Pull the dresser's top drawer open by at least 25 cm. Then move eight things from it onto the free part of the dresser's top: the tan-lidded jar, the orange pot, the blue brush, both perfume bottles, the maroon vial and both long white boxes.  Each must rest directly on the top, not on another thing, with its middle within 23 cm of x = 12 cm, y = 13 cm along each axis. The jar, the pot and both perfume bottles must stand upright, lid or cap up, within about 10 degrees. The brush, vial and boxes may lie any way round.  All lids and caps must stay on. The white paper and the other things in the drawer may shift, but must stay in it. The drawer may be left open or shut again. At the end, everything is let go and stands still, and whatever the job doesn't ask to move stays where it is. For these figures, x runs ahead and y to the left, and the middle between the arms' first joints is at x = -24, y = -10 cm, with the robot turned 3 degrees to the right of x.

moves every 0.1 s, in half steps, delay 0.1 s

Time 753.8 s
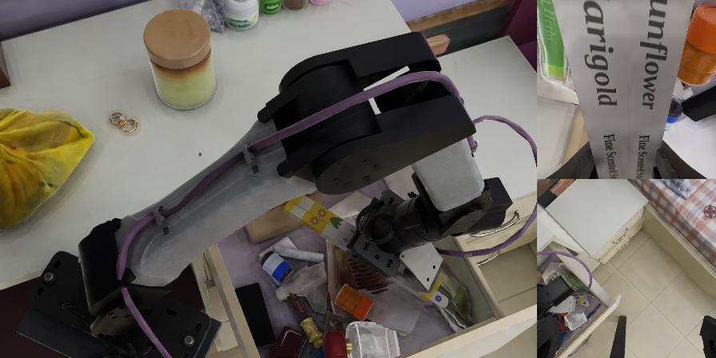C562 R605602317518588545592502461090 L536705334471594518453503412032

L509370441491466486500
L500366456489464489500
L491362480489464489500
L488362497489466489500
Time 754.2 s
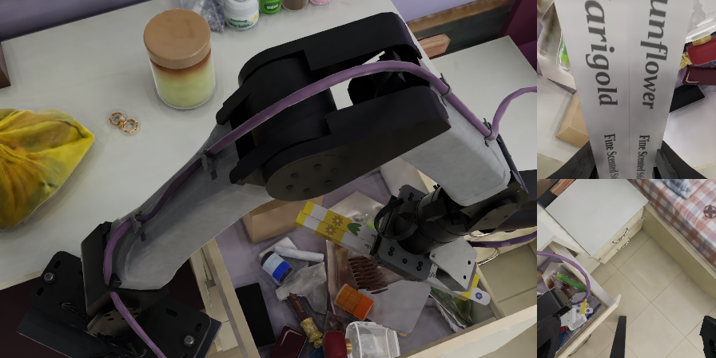C562 R605602317518588545592502461090 L538687328476596512465503406032

L490398503491474490500
L492436502494482494500
L494468492496490498500
L495482490496494498500
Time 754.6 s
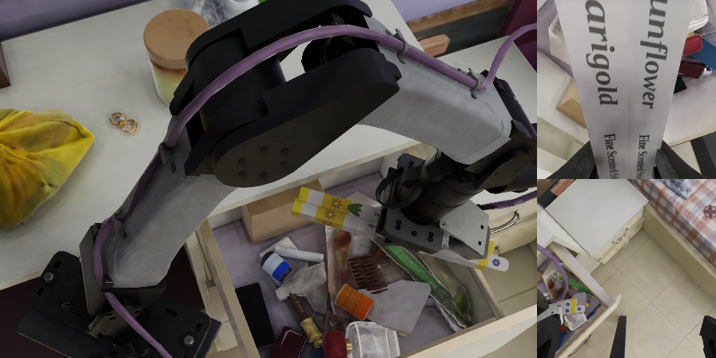C562 R605602317518588545592502461090 L537676329477597508474502403032

L502482492498496496500
L504484494498496496500
L506484496
L506484498
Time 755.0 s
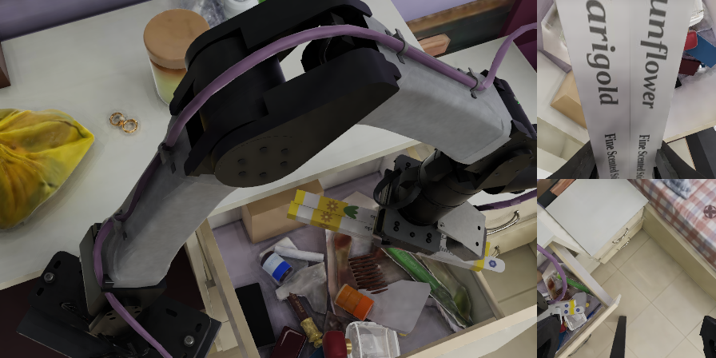C562 R605602317518588545592502461090 L536676328476597506476500403032

L508486500
L506490500
L504498500
hold
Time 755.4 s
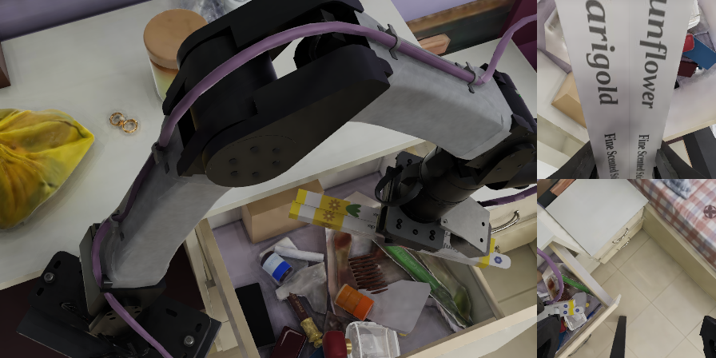C562 R605602317518588545592502461090 L537674328478597506477501403032

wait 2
L491500524500496500500
L484498547500490498500
L476494571500486498500
L470492586500484496500
L472488586500486496500
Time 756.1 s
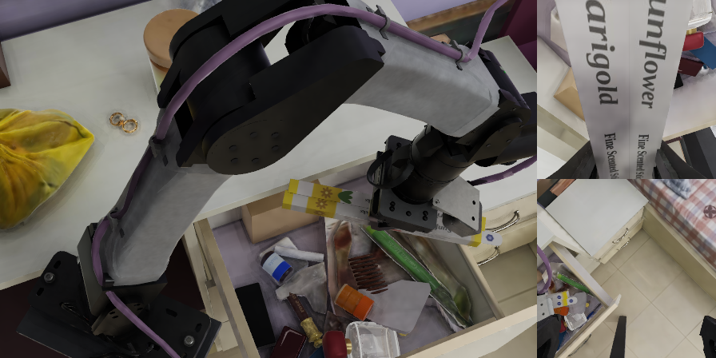C562 R605602317518588545592502461090 L533673337478597504486501401032

L474486583502488496500
L476484583502490496500
L474488581500490498500
L470490584500488500500
